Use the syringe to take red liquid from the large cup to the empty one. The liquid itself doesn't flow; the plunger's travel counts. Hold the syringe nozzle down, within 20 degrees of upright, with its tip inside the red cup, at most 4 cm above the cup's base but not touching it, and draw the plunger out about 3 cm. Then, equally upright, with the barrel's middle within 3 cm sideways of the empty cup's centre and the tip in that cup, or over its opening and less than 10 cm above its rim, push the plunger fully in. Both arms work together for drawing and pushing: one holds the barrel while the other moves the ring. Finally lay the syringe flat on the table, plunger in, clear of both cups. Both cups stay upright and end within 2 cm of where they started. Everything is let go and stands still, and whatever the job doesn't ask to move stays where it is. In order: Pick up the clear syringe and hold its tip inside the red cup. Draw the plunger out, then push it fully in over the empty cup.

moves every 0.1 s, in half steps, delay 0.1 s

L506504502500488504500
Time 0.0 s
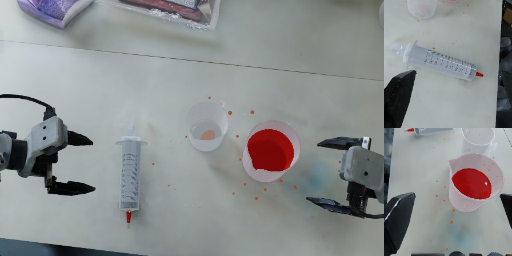C573 R547690289423558526527494596082e579675233 L457703295583556498516473405082e419681249

L510508505502474506500
L518506505503464508500
L519502511507460510500e488494467
L521502509507460512500e492498472
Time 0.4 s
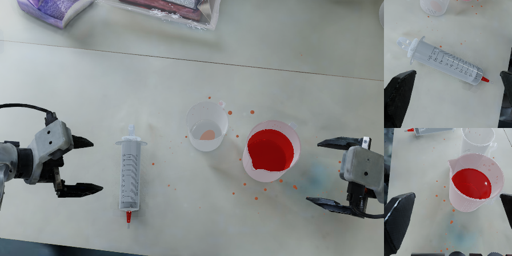C573 R547690289423558526527494596082e579675233 L459706296579560515536475410082e418682246

L522504507505460512500
L523504509505458512500
L518508507503456512500
L514510503503456512500
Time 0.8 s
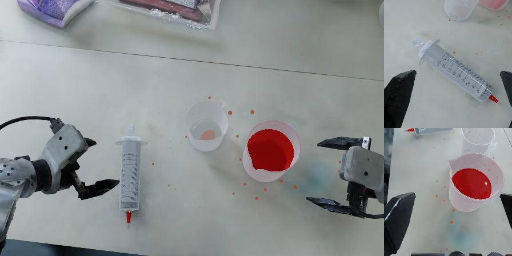C573 R547690289423558526527494596082e579675233 L463707298566565538562482424082e420687244

L514512503503458514500
L512514501501458516500
L510518499499458516500e523524517
L515518491497462514500
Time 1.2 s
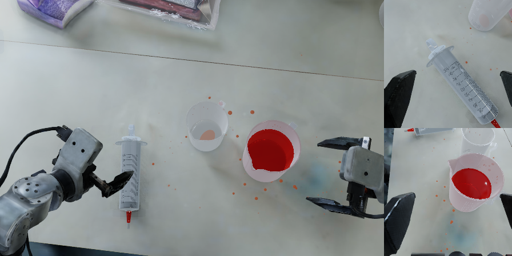C573 R547690289423558526527494596082e579675233 L464709300549568555580490441082e424693246

L524514494499464508500
L522512493498476504500
L518510495498478502500e478468493
L516512497500476506500e470448500
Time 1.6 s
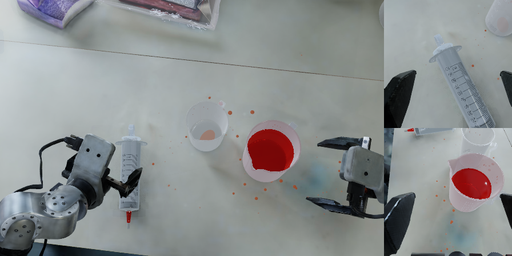C573 R547690289423558526527494596082e579675233 L467710300535569563590495456082e423691247

L516512499500474506500
L524514498500474502500
L520514499498470502500
L512512495498480502500e507498522
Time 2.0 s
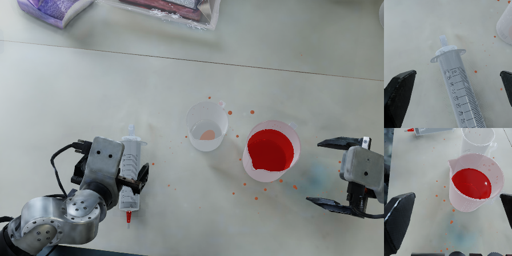C573 R547690289423558526527494596082e579675233 L470711302519569570597499474082e421686249

L505512492496492502500
L500508494
hold
hold
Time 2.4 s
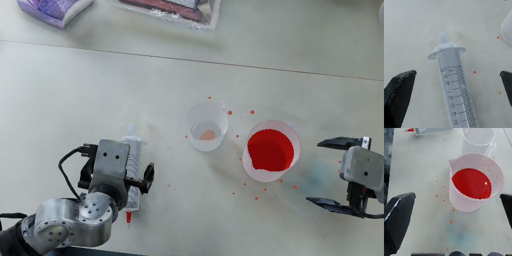C573 R547690289423558526527494596082e579675233 L470713301517570569597500476082e421685250

hold
hold
L502518506492492501500
L501536512486484501500
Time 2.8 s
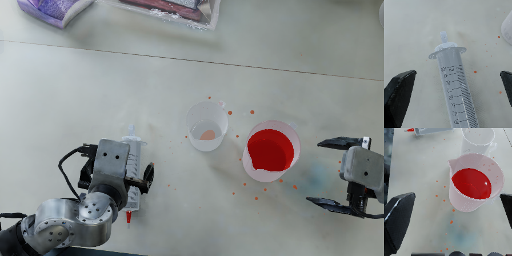C573 R547690289423558526527494596082e579675233 L470713301517571569597500477082e422686251

L497552516480478503500
L497558514476478504500
L497552514478480503500
L495546514480482503500
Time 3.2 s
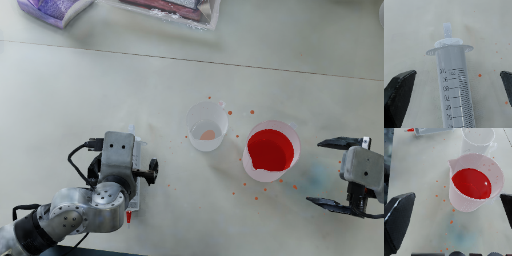C573 R547690289423558526527494596082e579675233 L470722304508579561599498490082e426690255

L495534512486486505495
L493526512488488505495
L495520510492490505495
L499516508494494502495
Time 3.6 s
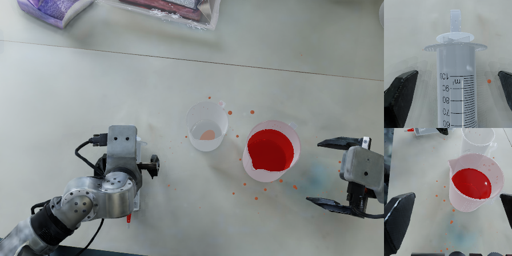C573 R547690289423558526527494596082e579675233 L470728305502584554600499497077e431695257

L498506506498496502495e503496508
L502502504500500502495
L504500502500500500495
L504500502500500498495
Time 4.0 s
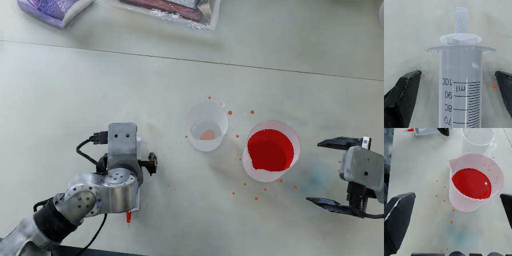C573 R547690289423558526527494596082e579675233 L469729306500585553600501500070e432695257

L504498502502500498495
L502498502502502500495
L502498500502502500495
L504498502502502500495
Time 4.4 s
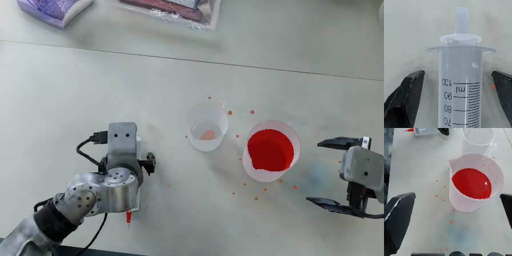C573 R547690289423558526527494596082e579675233 L469729306500585553600500500064e432695257

L502498502502500500495
L502498502502500500495
L502498502502500500495
L502498502502500500495
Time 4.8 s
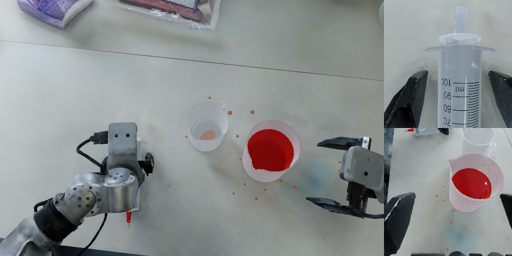C573 R547690289423558526527494596082e579675233 L469729306500585553600500499057e432695257

L502498502502502500495
L502498502502502500495
L502498500500502500495
L500500500500500500495
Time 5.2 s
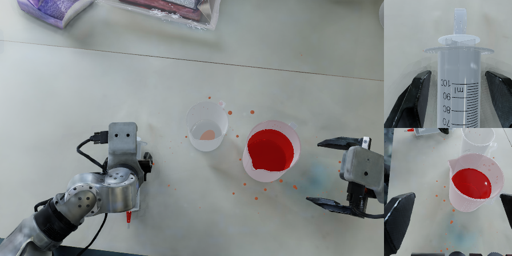C573 R547690289423558526527494596082e579675233 L469729306500585553600500499050e432695257

L502500500500500500495
L502500500500500500495
L502500500500500500495
L500500500500500500495
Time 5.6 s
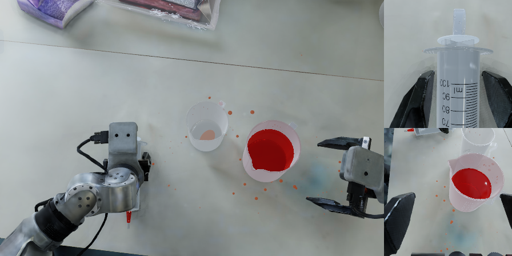C573 R547690289423558526527494596082e579675233 L470729306501585553600500499043e432695257

L502500500500500500495
L502500500500500500495
L500500500500500500495
L500500500500502500495
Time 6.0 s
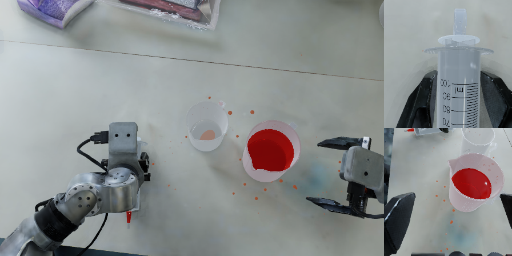C573 R547690289423558526527494596082e579675233 L470729306500585553600500499038e432696257

L502500500500502500495
L500500500500500500495
L481500511492512503509
L464504524486524505500
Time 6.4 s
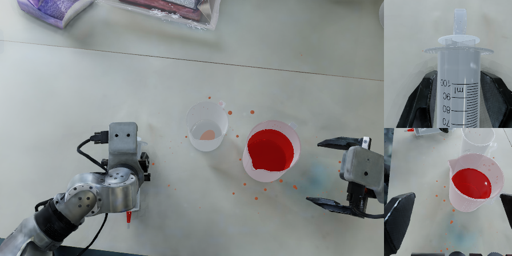C573 R547690289423558526527494596082e579675233 L469729307501585553600500498038e434696258

L465506520488520505500
L470504508493510509500e514506505
L494502498e514510501
hold
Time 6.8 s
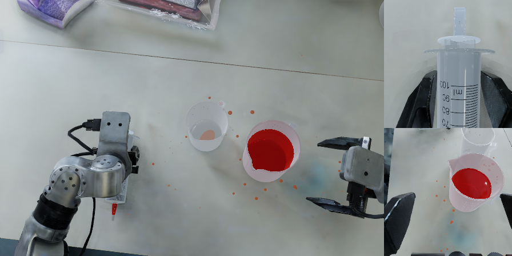C573 R547690289423558526527494596082e579675233 L466729310504587549599501490038e437699258

L498502496
hold
hold
L504502498
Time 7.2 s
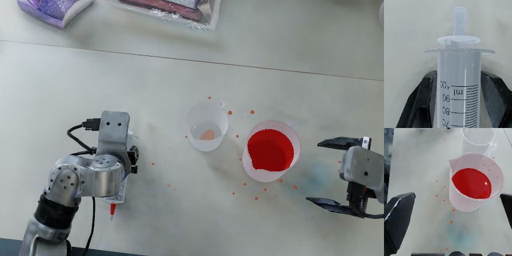C573 R547690289423558526527494596082e579675233 L465729310504587549599502489038e438700258

L504502498
L504502498
L504502498
L504502498
L504502498
L502502498
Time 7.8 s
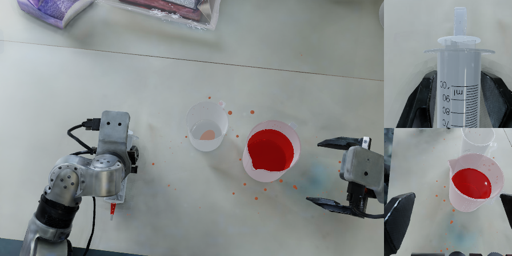C573 R547690289423558526527494596082e579675233 L465729310503587549599502489038e439700258

L502502498
L502502498
L502502498
L504502498
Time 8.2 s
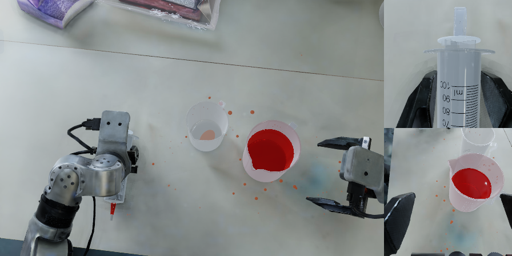C573 R547690289423558526527494596082e579675233 L465729310504587549599502489038e438700258

L502502496
L502502496
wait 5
L483500513498516498500
L464500528498528496500
L460502527498522500500
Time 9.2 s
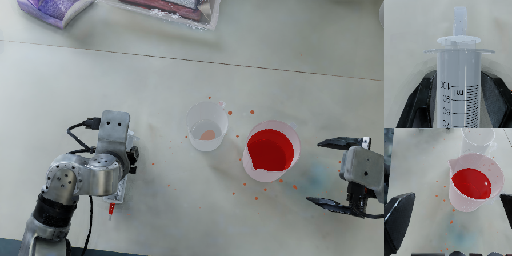C573 R547690289423558526527494596082e579675233 L464729311511588547598498479038e437697259

L456502527490518507500e469448524
L460500527485518509500e468432534
L462502525485516509500
L475504518480514507500
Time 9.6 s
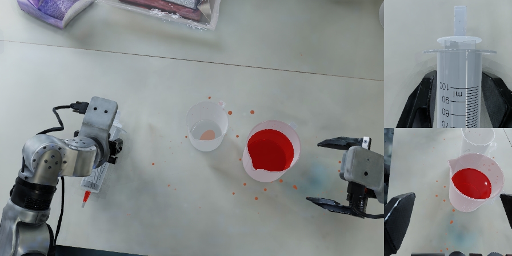C573 R547690289423558526527494596082e579675233 L458730315515591538595499467039e433689265

L471502518479512511500
L465502514479508513500
L469504510485504511500e502450524
L469504510487502511500e505452522
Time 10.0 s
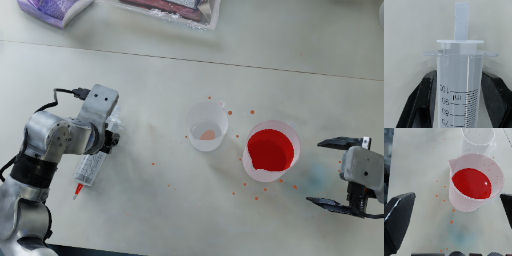C573 R547690289423558526527494596082e579675233 L456730317514596525591497460038e434680271

L471502512487504511500
L475502514485506509500
L471502516487506513500
L473500514493502510500
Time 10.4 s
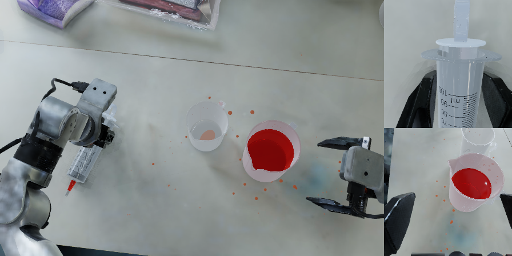C573 R547690289423558526527494596082e579675233 L454730317512598514590496456038e437674275

L475500510499500508500
L483496509502498506500
L485494511504498506500
L485494511504496506500
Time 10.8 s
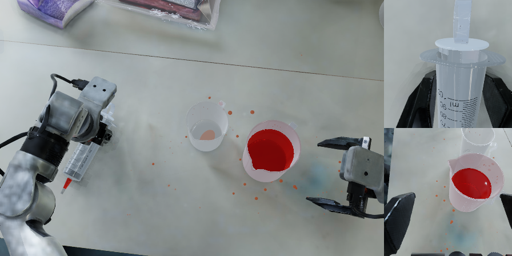C573 R547690289423558526527494596082e579675233 L453731317511599512589496455038e439672276

L487492511504498506500
L487492511504498506500
L487494511504498506500
L487494511504496506500
L487492511504496506490
L487492511504498506490
L487492511504498504490
L489494511504498504490
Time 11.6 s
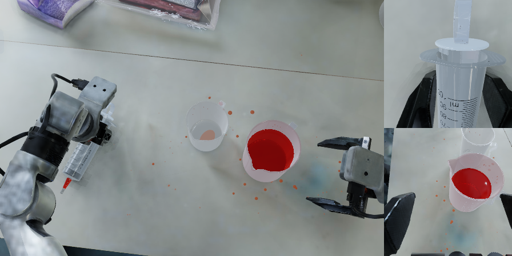C573 R547690289423558526527494596082e579675233 L453731318510599512589496455038e438672276

L487494511504496504490
R498498500502506504479 L491470511512500497490
R498494502505512508479 L497446510519502491490
R494488500507516514489 L511420509527506482490
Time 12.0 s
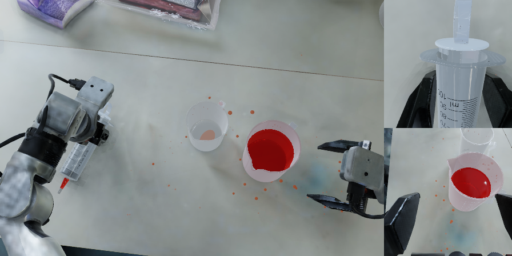C573 R547690289423557529531494595063e579675232 L450729317510598515589497455038e436671274

R492482503509518517500e502496466 L525406514531510476490
R492484503509516515500e502492468 L523416515529508480490
R490480503511518517500 L527416514529508478490
R488474505513522521500 L531412512531508476490e468466468
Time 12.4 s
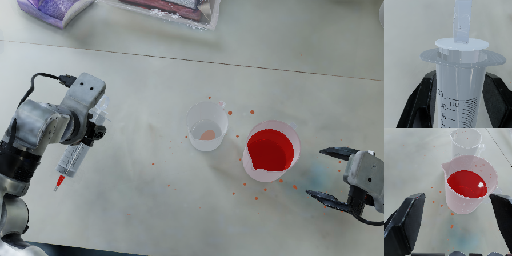C573 R547689290423549540542493590062e579677226 L454717317523594527586493449038e429668269

R492478501511520519500 L525416512529506478490e472464470
R494480500511522517500 L537418512531508476490
R492480503511524519500 L547418509532510474490
R492484501509520517500 L539420512531506478490
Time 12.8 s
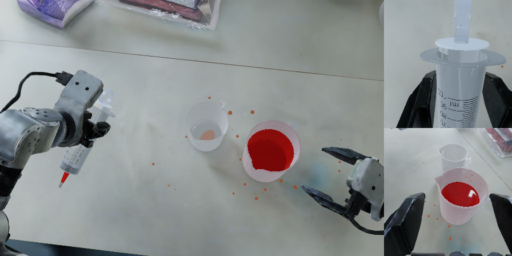C573 R546686290425537555556493582062e577681222 L459706317536586538582490444038e424664264

R492484501509520517500 L545420511531506478490
R494484500509522517500 L549416511533506476490
R492486499507520518500 L543422509531506476490
R492486499507520518500 L545420509533506476490
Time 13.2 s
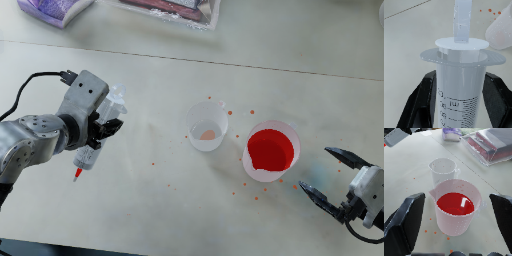C573 R545684291430526567568495573062e575686218 L467696316548575546578488438038e422663261

R492488499507522520500 L549414509534506474490
R492490497507520518500 L545420509531504478490
R492490497507520516500 L545416509533504476490
R492490499507522518500 L547414509534504474490e502516504
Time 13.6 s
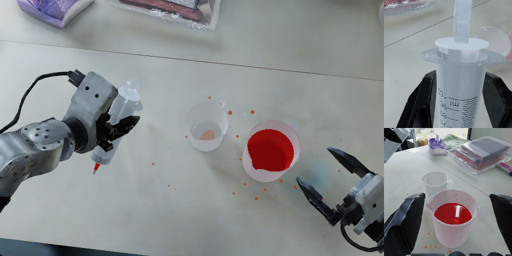C573 R545682291438516577578498563062e571691215 L475687316558562553574488433038e421664259

R490492497505518518500 L543420507531504476490e502520506
R490494497505516516500e483512481 L545416507533504476490
R490494497503514514500e485510481 L546412505534504476490
R490492497505512514500 L548422503531504476490
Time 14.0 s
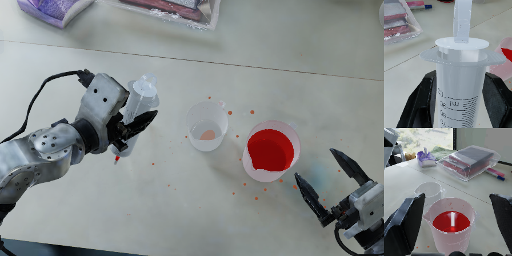C573 R545680292448508585585503552062e568695212 L484677315568545558568489428038e422667261

R488494497505508512500 L552430503529502478490
R492498497503506508500 L560436502527502478490
R490500497501506508500 L568434500529504478490
R490500497500502506500 L542450505521500485490
